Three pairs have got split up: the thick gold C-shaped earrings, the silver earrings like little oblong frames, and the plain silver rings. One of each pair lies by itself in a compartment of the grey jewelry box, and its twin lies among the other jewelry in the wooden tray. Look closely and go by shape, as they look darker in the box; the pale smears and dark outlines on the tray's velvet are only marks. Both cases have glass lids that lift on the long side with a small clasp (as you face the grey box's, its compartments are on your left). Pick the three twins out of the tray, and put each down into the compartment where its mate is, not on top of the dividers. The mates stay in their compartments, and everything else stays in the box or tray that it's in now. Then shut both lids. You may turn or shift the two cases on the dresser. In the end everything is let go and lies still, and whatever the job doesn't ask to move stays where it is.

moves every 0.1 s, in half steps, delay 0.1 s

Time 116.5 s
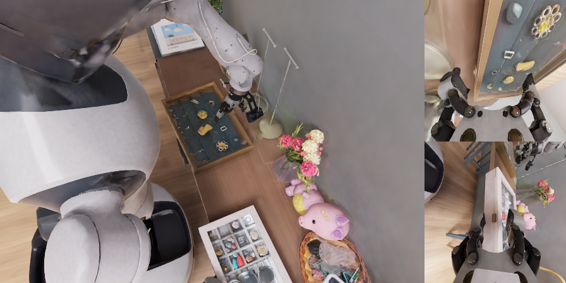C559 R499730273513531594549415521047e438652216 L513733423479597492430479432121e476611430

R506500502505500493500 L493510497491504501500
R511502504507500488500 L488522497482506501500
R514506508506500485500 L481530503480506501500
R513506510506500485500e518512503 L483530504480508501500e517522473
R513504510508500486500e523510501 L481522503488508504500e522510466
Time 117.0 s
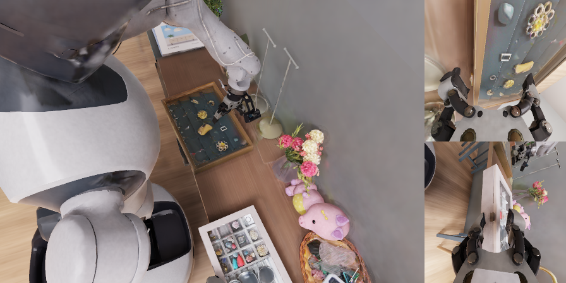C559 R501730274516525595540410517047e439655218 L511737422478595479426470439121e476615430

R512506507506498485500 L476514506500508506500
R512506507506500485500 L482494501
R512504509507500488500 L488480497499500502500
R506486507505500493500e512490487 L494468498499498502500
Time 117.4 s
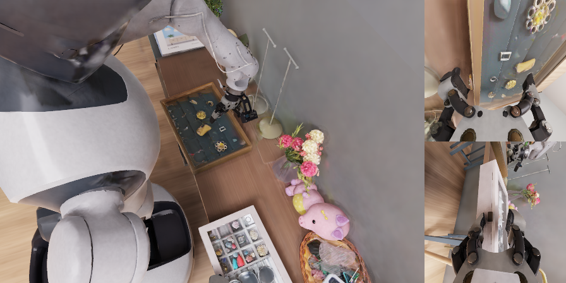C559 R504731276517519597530406513047e443657219 L509738422475594477425467443121e479615426

R503468503e506466470 L496462500501496503500
R499454502497498503500 L496458499
R501446503497498507500 L496456500502496501500
R510432506496498509500 L494450500503494503500
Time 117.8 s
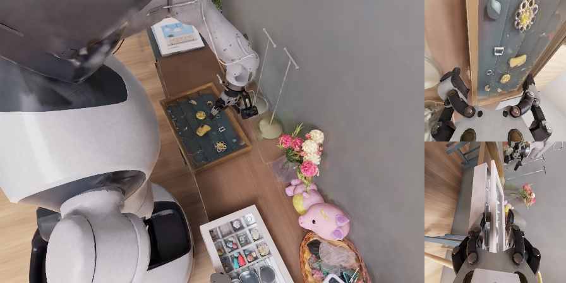C559 R505725276518519596531406513047e443652215 L508730421475594477426466442121e478607427

R516424509493500512500 L491446496503496503500
R531416514487504521500 L493448495504496501500
R538416519481506531500 L491452496503496503500
R548418526477506536493e527418465 L494472500
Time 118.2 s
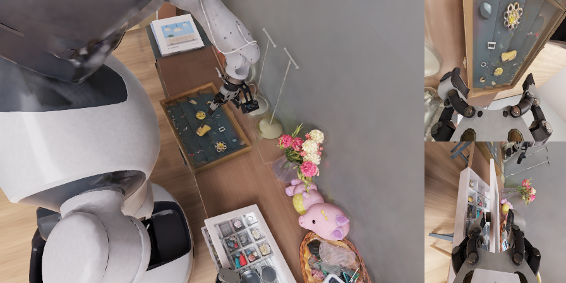C559 R511710278518529594545413518047e443638207 L506720420473594478429465438121e477597428

R553426530474506539493e536436474 L497490501
R556438533471506540485 L495500502
R559446535471506540488
R549460528477502530488
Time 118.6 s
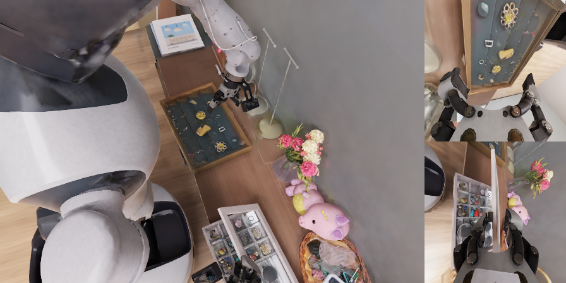C559 R522697283512552584572437529034e450627202 L506717420473594478430465438121e477595428

R540468524484498519493 Le491504512
R521484513492498510479 Le491504512
R510492506498498499482
R500500500500500500489
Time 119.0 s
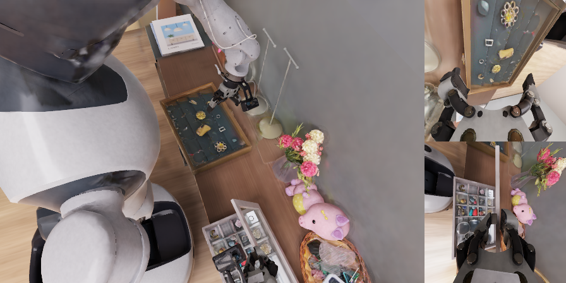C559 R529692287505561579579450534019e460626202 L506717420473594478430465438121e476595429

R500500500500500500489
R500500500500500500489
hold
hold
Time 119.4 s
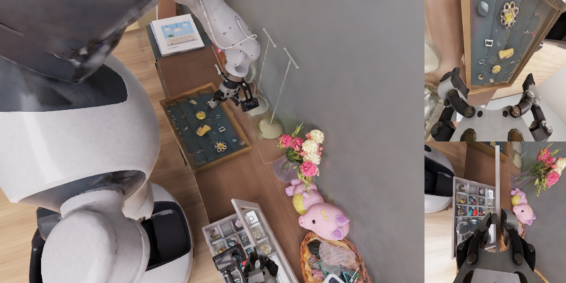C559 R529692287505561579579450534019e460626202 L506717420473594478430465438121e476595429

hold
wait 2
R491500522
R483500547
R470500570
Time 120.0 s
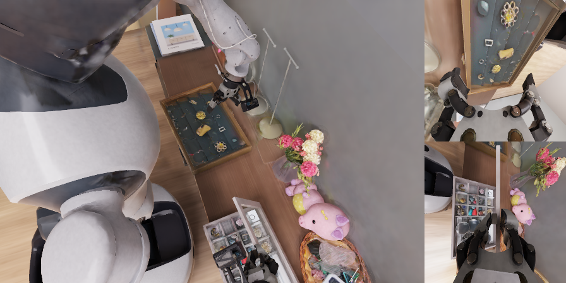C559 R529692289506562579579449533019e461626202 L506717420473594478430465438121e476595429

R464500580
R463498582
R463498582
R465498583
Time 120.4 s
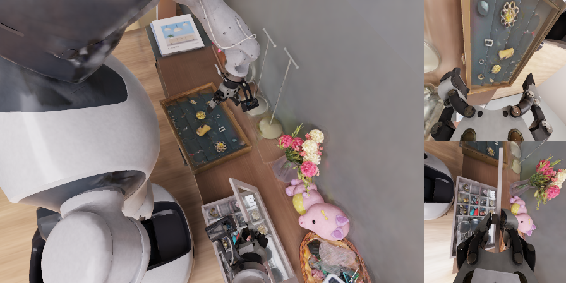C559 R524693304507562579580450533018e468624202 L506717420473594478430465438121e476595429

R463496582
R466496568
R470498553499494502490
R482498529
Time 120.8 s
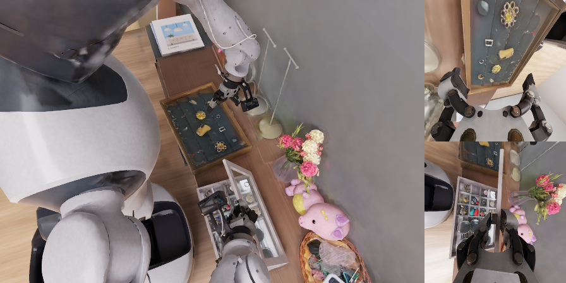C559 R519693318507561579580450532018e484617205 L506717420473594478430465438121e476595429

R487500512
R492498503
R493498501
R495498502
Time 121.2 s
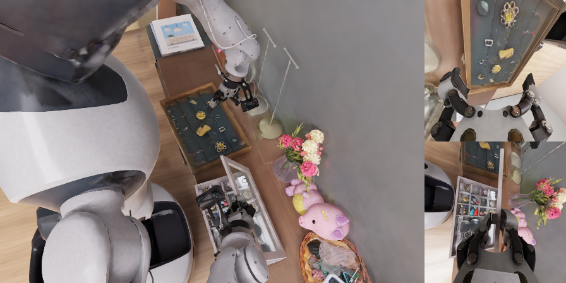C559 R518693321505562579580450534018e490613207 L506717420473594478430465438121e476595429

R495498502
R495498502
R495498502
hold
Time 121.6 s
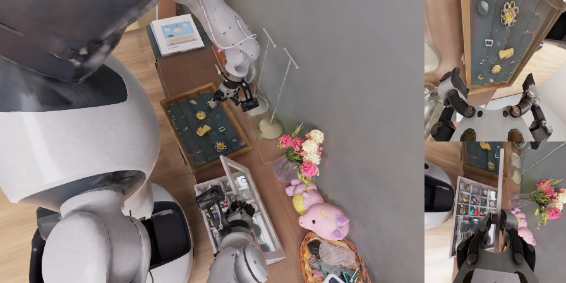C559 R517693321505562579580450534018e489613207 L506717420473594478430465438121e476595429

hold
hold
hold
R521490506501508498514
R541484510503516499511
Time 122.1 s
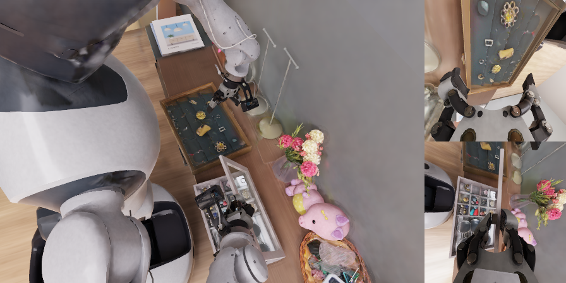C559 R518692321505561579580451533019e490613208 L506717420473594478430465438121e476595429

R558476512503516497525
R566472511503512497518
R580472515504516500511
R591472519507520503500
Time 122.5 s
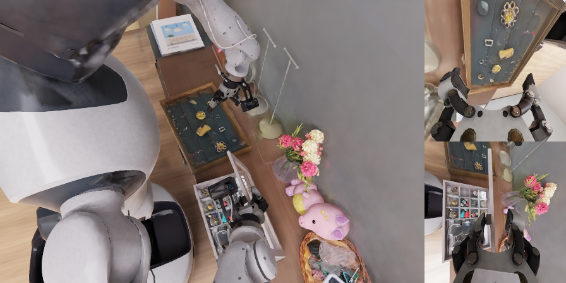C559 R528687325513558580584450522045e494610210 L506717420473594478430465438121e476595429

R594484523507518505500
R598494524505518504500
R579502519501512503500
R557506514502508501500
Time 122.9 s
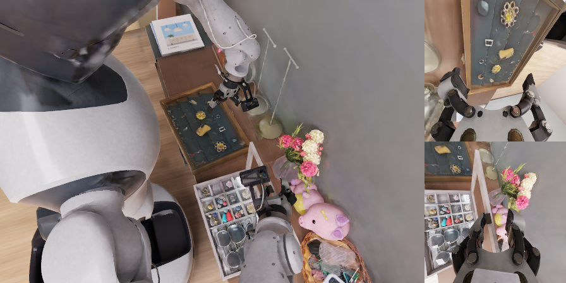C559 R546682330522554581588453508046e504605217 L506717420473594478430465438121e476595429

R532508506
R512508498
R506504496
R506502496
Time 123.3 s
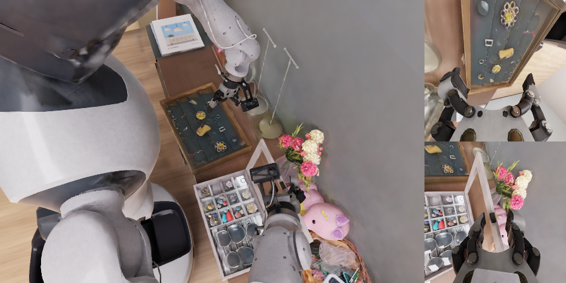C559 R551683331523553582588453505046e508605221 L506717420473594478430465438121e476595429

R506502496
R506502496
R505502498
R505502498
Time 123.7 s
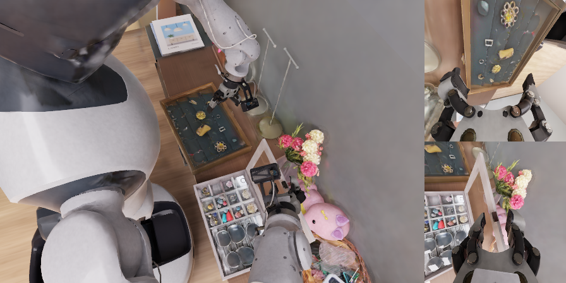C559 R551683331524553581588453505046e508605221 L506717420473594478430465438121e476595429

hold
hold
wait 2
R491470490
R483440478
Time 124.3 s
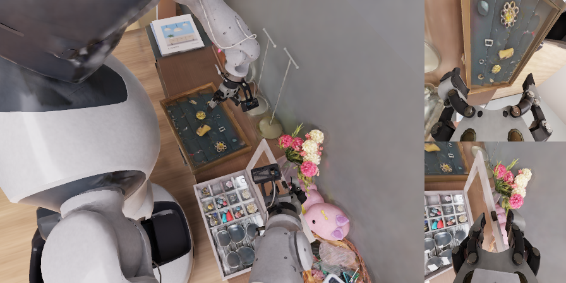C559 R551683330524554581588453505046e505606219 L506717420473594478430465438121e476595429

R454448458512512496495
R424476442521524496495
R400524437530530501490
R402544444535532499493
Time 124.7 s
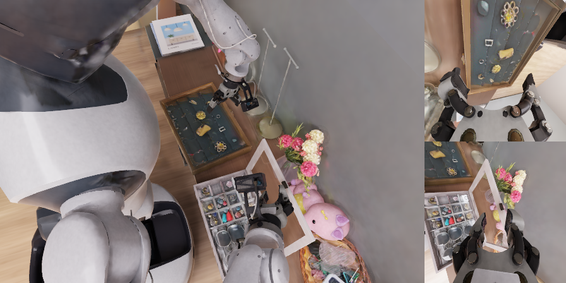C559 R540677321533546582586450494041e485615206 L506717420473594478430465438121e476595429

R393568449527528502489
R389574456521522502492
R392574500497494501490
R398574539473470502494e540508503
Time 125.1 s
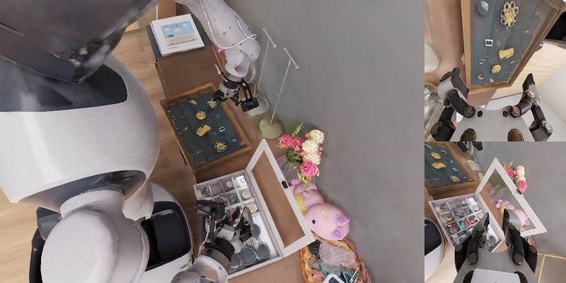C559 R519689313546532583582449474028e459627202 L506717420473594478430465438121e476595429

R429544571463452496494e577520511
R450526583459446494500
R470512587461446489495
R476506594463446490500
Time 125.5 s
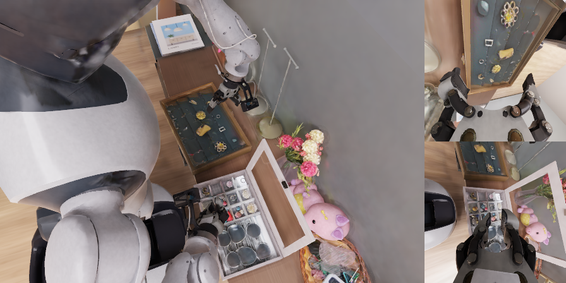C559 R502702324517557580584449518021e469635206 L506717420473594478430465438121e476595429

R479500601465448490500
R480500604465448490500
R474500608468448494495e637584647
R470504608468446494495e694510651
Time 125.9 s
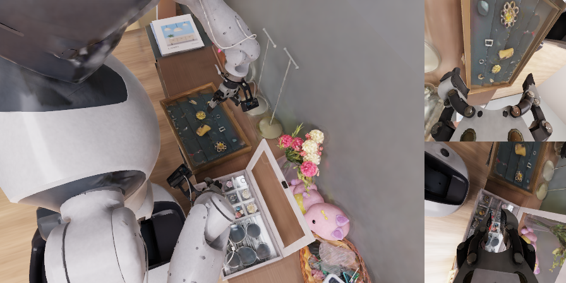C559 R495707340491580560567460563018e478662228 L506717420473594478430465438121e476595429

R461526598461440484494e696470673
R452534604461434478500e670448706
R438540607476440473500
R431542602490448472500
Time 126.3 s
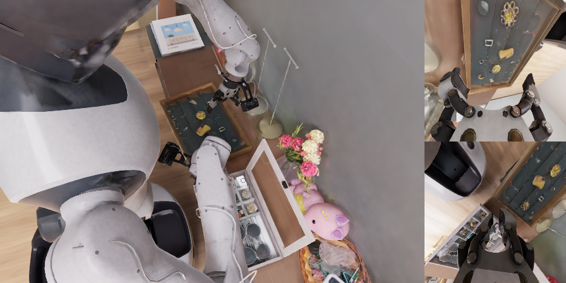C559 R484714359479592532534476591012e508661260 L506717420473594478430465438121e476595429

R406550590503458475500e499496633
R404552584515464474500
R398560573518466477495
R396564572519470480495e459508591
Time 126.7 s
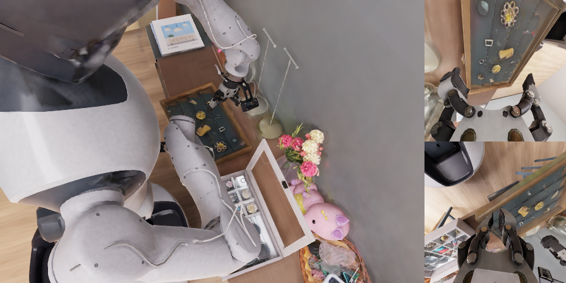C559 R469725377490594532502468595010e508660286 L506717420473594478430465438121e476595429

R418584566512480487493e464494591
R450598562506484490500
R480584546503492493500
R484562528
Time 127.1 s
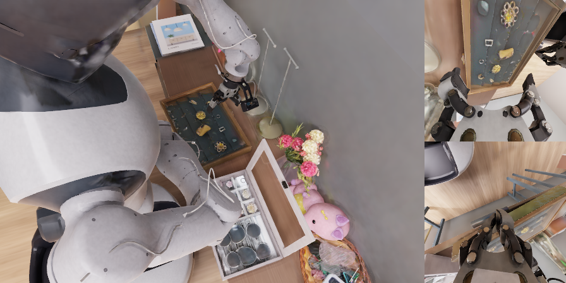C559 R455742391494592539487461591000e500661302 L506717420473594478430465438121e476595429

R493530517
R496510505
R495500502
hold
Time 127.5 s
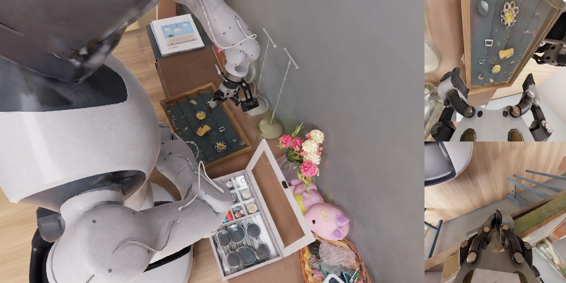C559 R454748393494592539486461591000e496662306 L506717420473594478430465438121e476595429

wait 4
R507500503
R514500508
R520498510
R518498509
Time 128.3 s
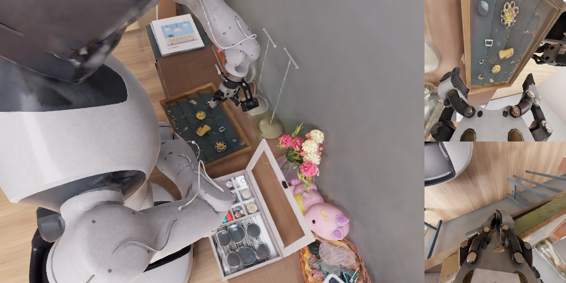C559 R455748394494592539486461591000e496661306 L506717420473594478430465438121e476595429

R517498507
R515498506
R511498504
R509498504e506490507
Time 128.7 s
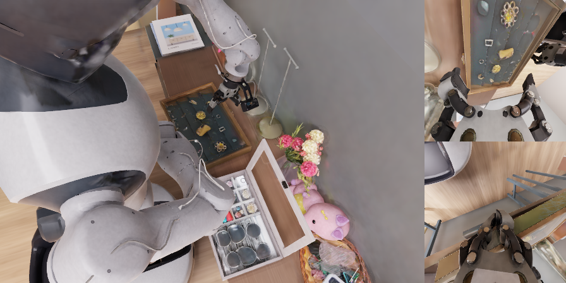C559 R456748395493592538485461591000e497661307 L506717420473594478430465438121e476595429

R509498504e506490507
R509498504
R509498504
R509498504
